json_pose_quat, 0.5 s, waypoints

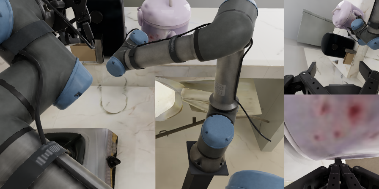R 166 -781 80, -74 -64 -22, -28 -1 96, 0. L 470 -344 490, -7 -91 -42, -30 42 -86, 88. Camera 279 197 761, 1 -69 -73, -100 -2 0
{"right": {"position": [0.166, -0.781, 0.080], "rotation": [0.589, 0.678, -0.387, -0.209], "gripper": 0.000}, "left": {"position": [0.470, -0.344, 0.490], "rotation": [0.111, 0.113, -0.835, 0.528], "gripper": 0.088}}

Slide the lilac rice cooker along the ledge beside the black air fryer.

{"right": {"position": [0.170, -0.791, 0.084], "rotation": [0.591, 0.678, -0.387, -0.206]}, "left": {"position": [0.469, -0.344, 0.490], "rotation": [0.110, 0.113, -0.835, 0.527], "gripper": 0.087}}
